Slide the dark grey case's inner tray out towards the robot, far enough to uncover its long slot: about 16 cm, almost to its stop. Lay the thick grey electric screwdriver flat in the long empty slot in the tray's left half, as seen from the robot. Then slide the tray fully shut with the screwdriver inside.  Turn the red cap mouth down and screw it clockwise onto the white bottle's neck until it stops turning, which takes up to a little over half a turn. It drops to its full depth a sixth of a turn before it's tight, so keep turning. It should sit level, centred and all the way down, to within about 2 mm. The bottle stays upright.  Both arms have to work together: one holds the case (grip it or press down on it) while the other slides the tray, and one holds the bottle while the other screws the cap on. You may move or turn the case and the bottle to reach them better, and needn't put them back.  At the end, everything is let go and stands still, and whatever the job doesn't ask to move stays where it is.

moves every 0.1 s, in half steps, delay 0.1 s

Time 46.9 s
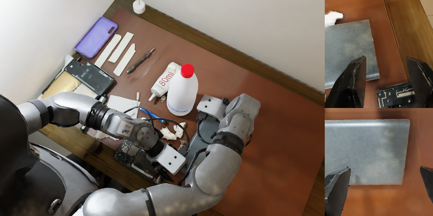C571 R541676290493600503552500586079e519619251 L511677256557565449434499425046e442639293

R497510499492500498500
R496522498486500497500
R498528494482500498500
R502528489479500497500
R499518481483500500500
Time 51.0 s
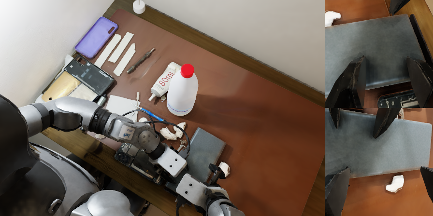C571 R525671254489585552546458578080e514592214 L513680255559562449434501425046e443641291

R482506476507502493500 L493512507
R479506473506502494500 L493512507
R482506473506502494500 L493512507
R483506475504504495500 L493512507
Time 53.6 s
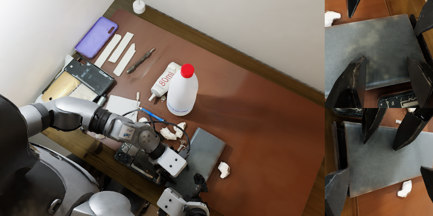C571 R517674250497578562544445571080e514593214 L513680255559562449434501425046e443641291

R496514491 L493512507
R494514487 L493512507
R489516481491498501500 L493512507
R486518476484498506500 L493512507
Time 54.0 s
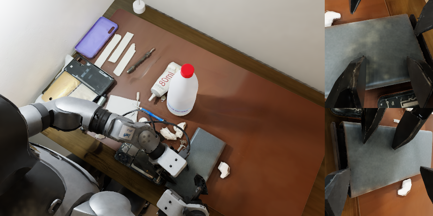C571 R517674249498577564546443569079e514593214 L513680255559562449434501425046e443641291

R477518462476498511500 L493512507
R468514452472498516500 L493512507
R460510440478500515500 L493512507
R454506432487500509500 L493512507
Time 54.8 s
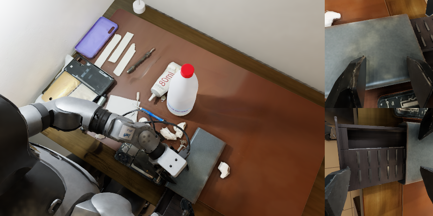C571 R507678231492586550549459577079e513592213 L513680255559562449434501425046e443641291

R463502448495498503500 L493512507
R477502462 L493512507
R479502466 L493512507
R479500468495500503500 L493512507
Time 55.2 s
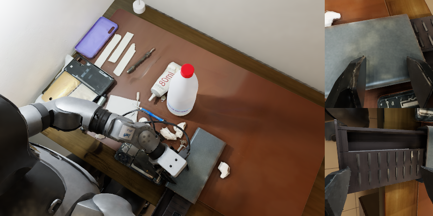C571 R502678224491586550548460578079e514594213 L513680255559562449434501425046e443641291

R479500466493500504500 L493512507
R480500470493500504500 L493512507
R481502472495500503500 L493514507
R481502472495500503500 L493512507
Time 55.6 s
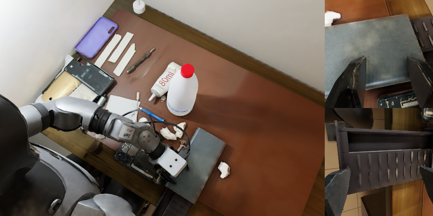C571 R500678221491586550549460578079e515595213 L513680255559562449434501425046e443641291

R483500471495500503500 L493512507
R483500471495498503500 L493512507
R486500476495498503500 L493514507
R489500481493500504500 L493514507
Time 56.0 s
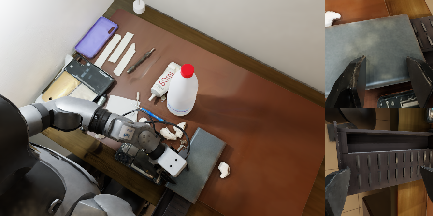C571 R499679219491586550549460578079e516597213 L513680255559562449434501425046e443641291

R490498485495500503500 L493512507
R490498485495500503500 L493512507
R490498485495500503500 L493514507
R490500485495500503500 L494512506
R492500488 L493512507
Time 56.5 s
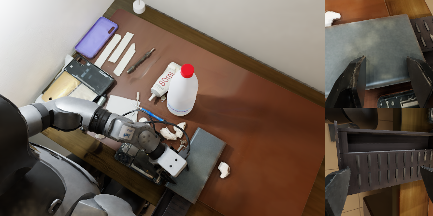C571 R498679218490586549549461578079e516597213 L513680255559562449434501425046e443641291

R496500493 L493512507
R498500497 L493512507
L493512507
L493512507
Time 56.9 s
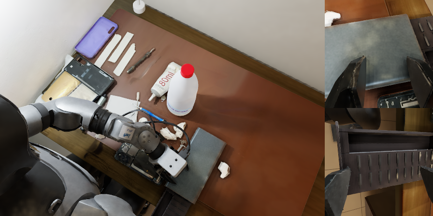C571 R497678217489587548549462579079e515597213 L513680255559562449434501425046e443640291

L493512507
L493512507
L493514507
R505472525499508506460 L491466516501498504500
R512446550501514512460 L488420522
R513454573507520517463 L487400531494496499500
R502482578510522522482 L494392523489498488500
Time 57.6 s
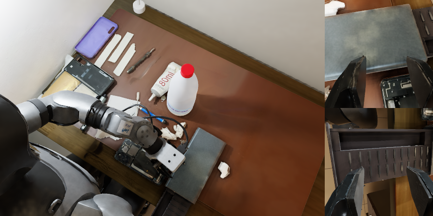C571 R499673220489588546554466577042e512590213 L510676260556568452435500424046e442638295

R508498579510522522493 L492404527488498486500
R511498560508518512500 L497426521492500488500
R514498560508518512500 L497426521491500487500
R515500565508518512500 L495418528491500487500
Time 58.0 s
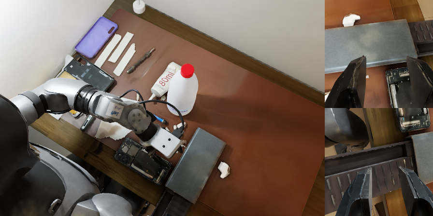C571 R499672230484586549567472569029e511588213 L508665265559564451437499423046e438634301

R518500577508522516500 L492408539491498487500
R514498560508516512500 L497426524492500488500
R515496562509518510500 L498424523492500488500
R514496568509520513500 L495418532494498487500
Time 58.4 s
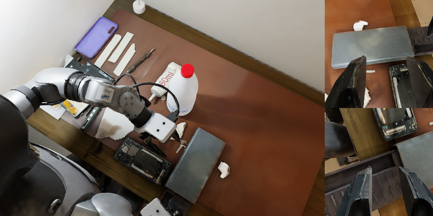C571 R501673238483584552576478561029e512589213 L506655271561561450438498422046e435630305

R516496581510522515500 L492406542493498486500
R515496562507516510500 L495426525493500486500
R515496562507518510500 L495424525493500486500e490482509
R515496569508520512500 L494418531494498487500
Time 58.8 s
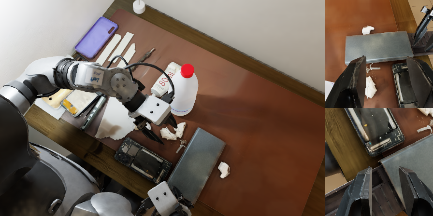C571 R503673247482581556584484551029e513591213 L504645277564557449439497421046e432625308

R518496580510522515500 L491406544495496486500
R515494562508516509500 L496426534498496487500
R510492561508518509500 L495426532495498486500
R503492568507520510500 L492418534493498486500
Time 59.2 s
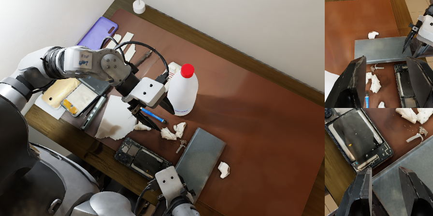C571 R504674256482579559591490540029e515594215 L502635283567555449440498420046e430621310

R497492582507522514500 L490406546494496484500
R501492562507516510500 L494424531495498486500
R488492564507520510500 L498450516496500491500
R471490575505524511500 L502468503497502492500
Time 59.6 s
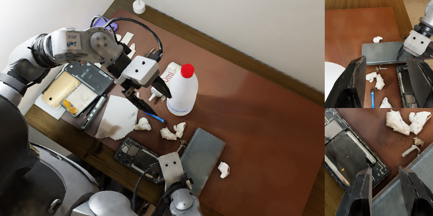C571 R503675264483577561596498529029e517598217 L500626289569551449442498419046e428616312

R463490581506524513500 L502472503499500491500
R453490570502522511500 L503474501501500490500
R446490563500522507500 L503474501501500490500
R434486564500522507500e512568535 L503476501501500490500
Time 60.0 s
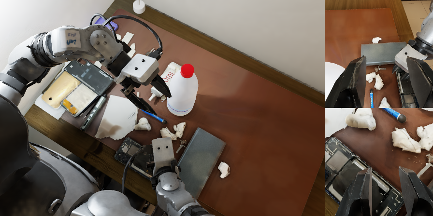C571 R495677274485577563599507515029e520605222 L500625289569550448442497419046e428616312

R455484547502516503500e506554523 L503480501500502493500
R456478553507516503500 L503486501
R454474565508516502500 L501492502
R432480563504518507500
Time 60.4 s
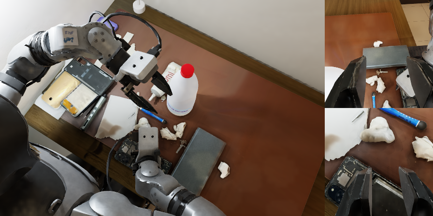C571 R485678280489578561599511503029e522616228 L500622289571548448441499419046e427615312

R459482547504516502500
R459482547502518503500
R455482555504520502500
R434480564504522509500
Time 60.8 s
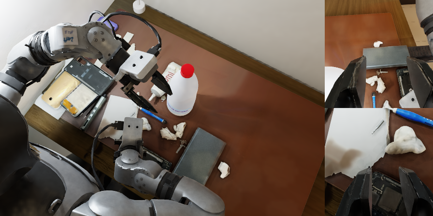C571 R475679286492580559599515493029e519628238 L500622289571548448441499419046e427615312

R464480551505520504500
R464480551505520504500e454544543
R456480556503522505500e440546547
R439480560504522509500
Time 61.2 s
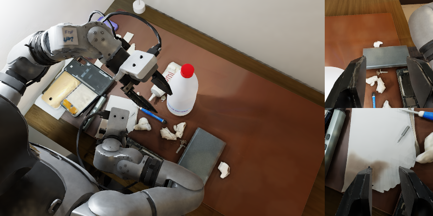C571 R464679292495581558597518482029e510639248 L500622289571548448441499419046e427615312

R467482551505520504500
R472480548505518504500
R473476545506516506500
R468476546507514507500
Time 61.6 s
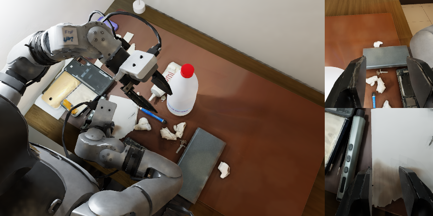C571 R456680297499583556594520473029e500645254 L500622289571548448441499419046e427615312

R478478539506514506500
R481476537506512506500
R485474534508510504500
R486474533508510504500
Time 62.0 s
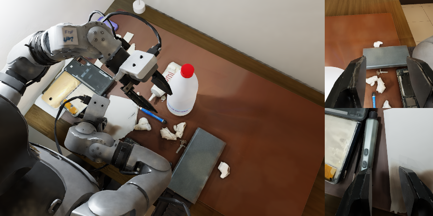C571 R451681300501584554592521467029e494647257 L500622289571548448441499419046e427615312

R487474531508508504500
R487472531509508506500e478504507
R485472532507508507500e477504506
R490474528509506506500
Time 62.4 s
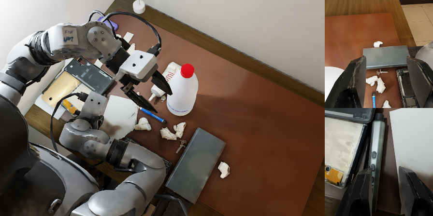C571 R449681302502584554591521464029e491648258 L500622289571548448441499419046e427615312

R497474524508504504500
R499476520508502504500
R496474519508502504500
R496476519508502504500
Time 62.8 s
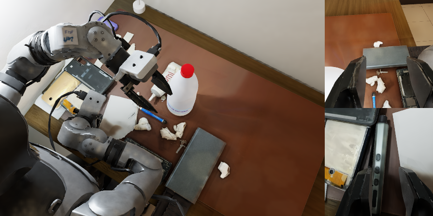C571 R448681303502584554590522463029e489648258 L500622289571548448441499419046e427615312

R496476519508502504500
R498478516507502503500
R497484509
R498492504
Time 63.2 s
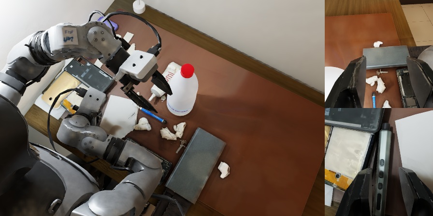C571 R448678305502583556590524462029e489648259 L500622289571548448441499419046e427615312

hold
hold
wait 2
R501510509496506493500
R504520517493512486500
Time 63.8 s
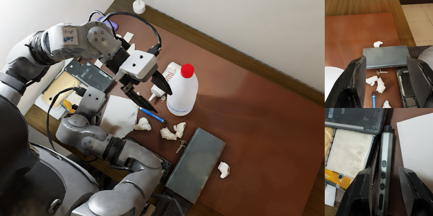C571 R448678305502582557589524462029e488648259 L500622289571548448441499419046e427615312

R507530522489518481500
R512534521488520479500
R509526513493514486500
R511522509496508491500
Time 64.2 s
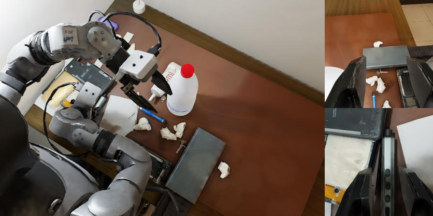C571 R447681309514584552588514454029e483647262 L500622289571548448441499419046e427615312

R510518508
R510512501
R511506495
R510502493e507510486
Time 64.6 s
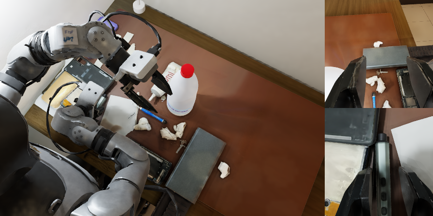C571 R450684310519584551587510451029e482647263 L500622289571548448441499419046e427615312

R506504491e503512483
R507504493
R505506497
R501512497
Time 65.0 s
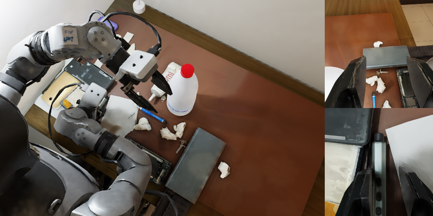C571 R451684309518584551587511452029e483648261 L500622289571548448441499419046e427615312

R499512498
R498510497
R497506495
R497506495
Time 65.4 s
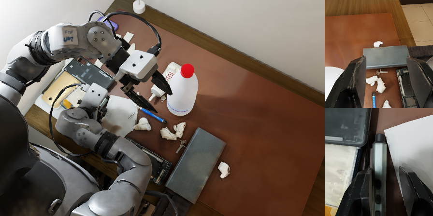C571 R452685309519584551587510452029e483649260 L500622289571548448441499419046e427615312

R498506497
R497506495
R498504497
hold
hold
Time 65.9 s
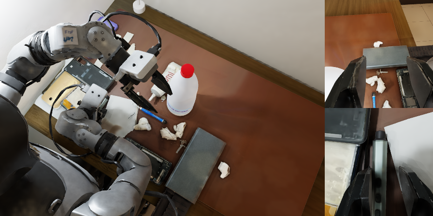C571 R451686308518584551587510452029e483649260 L500622289571548448441499419046e427615312

hold
R500500500501500502471
R500500500500500500471
R502500499500500500484
R502500499500500500485
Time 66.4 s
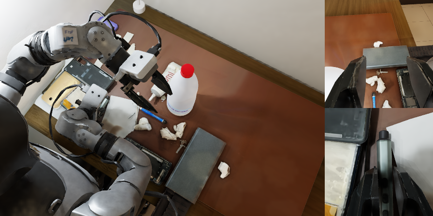C571 R451686308518584551587511452017e483648260 L500622289571548448441499419046e427615312

R500500500500500500485
R510472493500492500490
R521446488500486500490
R513450491501486502490
R520470469495484503490
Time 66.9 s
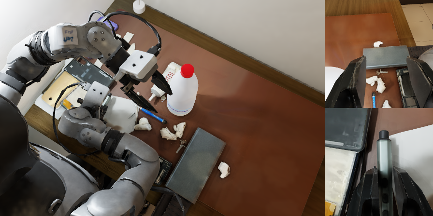C571 R455679309517582554590510457017e489645263 L500622289571548448441499419046e427615312

R535486452493482504490
R552474460500480500490
R544478458503480501490
R549486458504482499490
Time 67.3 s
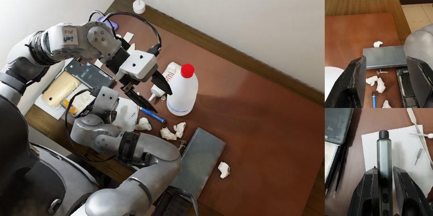C571 R463676302512584553593509465017e501639261 L500622289571548448441499419046e427615312

R556492455505484497490
R533490473506488498490
R533490473504488499490
R545492470504488499490
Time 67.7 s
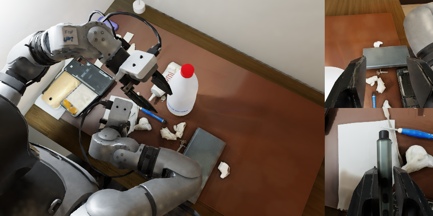C571 R472675294509583555596507472017e512634252 L500622289571548448441499419046e427615312

R566496458505488497490
R533494473506488498490
R534494472506488498490
R542494469506486498490
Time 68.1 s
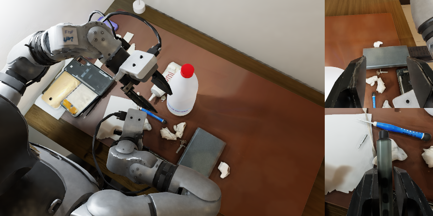C571 R481675288508582557597506478017e519627241 L500622289571548448441499419046e427615312

R567496457504488495490
R533494473504488499490
R537496473504490499490 L506524484501500502500
R544496468506486498490 L510548469502500503500
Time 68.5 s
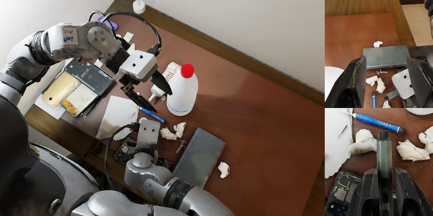C571 R490675281506581559599504484017e522616230 L500622289571548448441499419046e428616312

R569498456504488492490 L514566457503502505500
R541496475505490497490 L508548468505502504500
R539498469503496498490 L509548467505502504500
R542498455 L513556465505502504500
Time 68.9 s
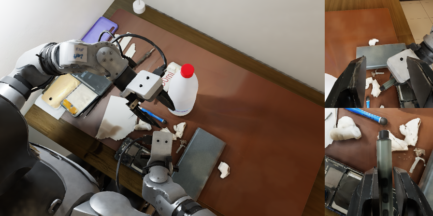C571 R499674275504580560600503491017e520606221 L502631283569550448440498420046e430621310

R561500440501500494490 L514570457503502505500
R539498464 L510546472
R520498458500508500490 L509546470504502502500
R507500442497518502490 L511554463505504504500
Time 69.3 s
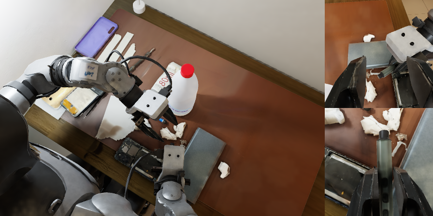C571 R505674267505580560600502490017e517599216 L504641277567553448440498420046e432627308

R506502423491526501490 L514568452505504504500
R495500431494528502490 L516570453505504504500
R489500437492530503490 L516572456505502504500
R481500440492530503490 L516572456505502504500
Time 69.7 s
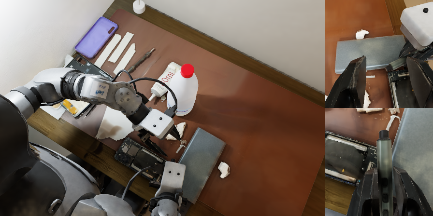C571 R504675255510582556597504477017e516596215 L506652270564556448438498421046e435632304

R481500440491530504490 L514574457506502506500
R479500440491528504490 L515574458506504506500
R479500440491528504490 L514576459506504506500
R486500458492518503490 L508550473
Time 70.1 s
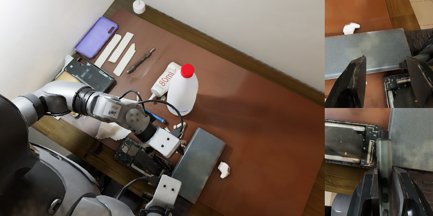C571 R500675246517584551592506460017e516599213 L509664262562560449437498422046e438637299

R496504455493514500490 L507544478504504502500
R501508448492514498490 L507544478504504502500
R500512442491512501490 L507548474503506505500
R503508450493510500490 L505542475502506503500
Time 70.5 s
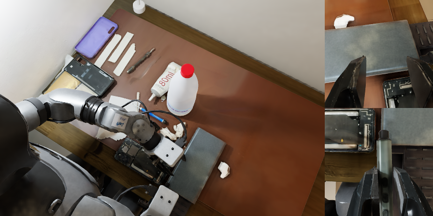C571 R498676240520585548587507452017e516602212 L511673260560563451437500423046e440639295

R503508454493508500490 L503534479
R499506460493506500490 L501528480501504502500
R501504466492504498490 L499518481
R499502474493502500490 L499514481
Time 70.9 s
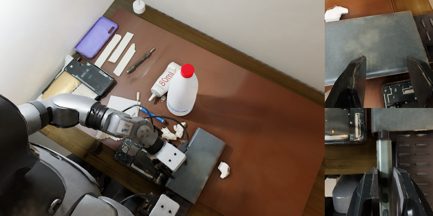C571 R498677236522586547585507448017e516604211 L512679259558565451436500423046e442640293

R500502478493502500490 L499516484
R500502478493500500490 L498516482
R500502478493500500490 L498516482
R500502478493500500490 L496518483
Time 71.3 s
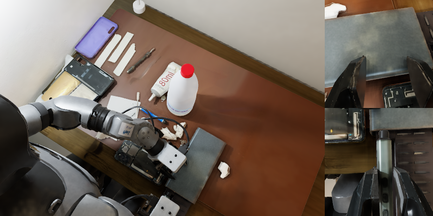C571 R498677235522586546585506447017e516605211 L512681258559565451436500423046e442641292

R500502486 L494516487
R501500490 L491516490501502504500
R501500494 L489516491500502507500
L489516491500502507500
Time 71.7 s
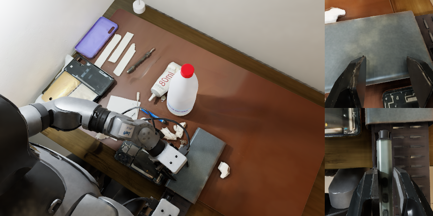C571 R499677233523587544584505447017e516604210 L513680257559563450435501424046e442641291

L489516491500502507500
L489516491502502506500
L490516492502500506500
L490516492502500506500
L490514492
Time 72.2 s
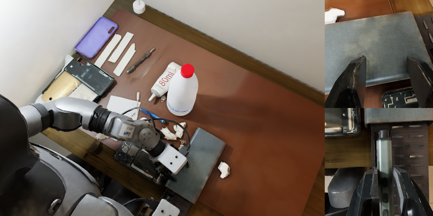C571 R499677233523587544585505447017e516604210 L513680257559563449435501424046e442641291

L491512494
L491512494
L491512494
L491510494
L491510494
L491510494
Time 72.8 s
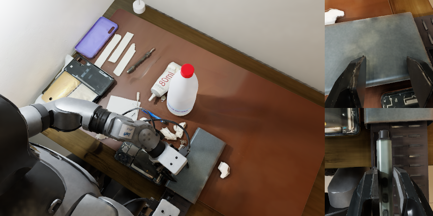C571 R499677233523587544585505447017e516604210 L513680257559563450435501424046e442641291

L492512496
L492512496
L492512496
L492510496
L492510496
R498508504 L492512496
R496514505498498501490 L492512496
R496518508 L492512496
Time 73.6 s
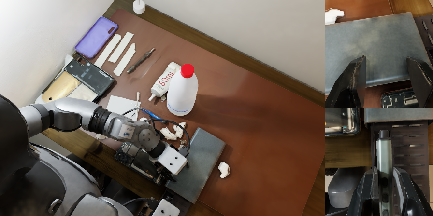C571 R498678233522587544584505447017e516605210 L513680257559563450435501424046e442641291

R499518506 L492512496
R499518503497498499490 L492510496
R501514502 L492510496
R502510503502498499490 L492512496
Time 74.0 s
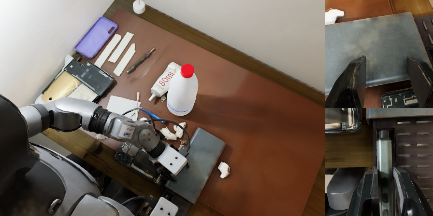C571 R498680233521588543585505448017e516607210 L513680256559563450435501424046e442641291

R502508506 L492512496
R504504509508500494490 L492512496
R504502509513502491490 L492510496
R501498509513500494490 L492510496
